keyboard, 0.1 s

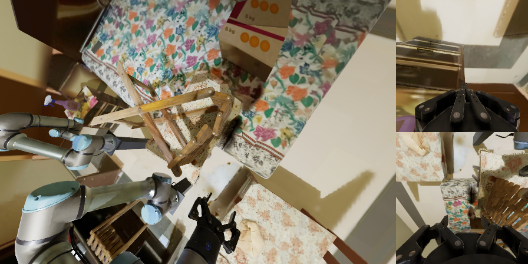R -44 454 -191, 25 88 40, -82 -3 58, 87. L -1644 993 202, -46 84 30, -55 -1 -83, 0. Camera 1458, -27 96 10, 96 27 0

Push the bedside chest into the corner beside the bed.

L> d5 s2
